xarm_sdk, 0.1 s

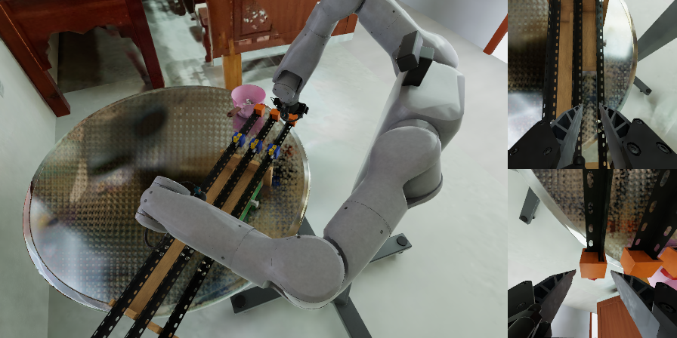R 369 -275 129, 0 -42 -91, 100 -1 1, 55. L 410 368 204, -1 -31 -95, -100 0 1, 25. Camera 120 640 940, 26 -56 -78, -91 -42 0
right.set_servo_cartesian([369.0, -274.8, 128.7, 179.6, 25.1, 89.1])
right.set_gripper_position(570)
left.set_servo_cartesian([409.5, 368.2, 203.5, 179.7, -18.1, -90.1])
left.set_gripper_position(259)

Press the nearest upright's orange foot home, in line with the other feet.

right.set_servo_cartesian([369.0, -274.9, 120.7, 179.7, 25.1, 89.1])
right.set_gripper_position(574)
left.set_servo_cartesian([409.6, 368.3, 203.5, 179.8, -18.1, -90.2])
left.set_gripper_position(269)
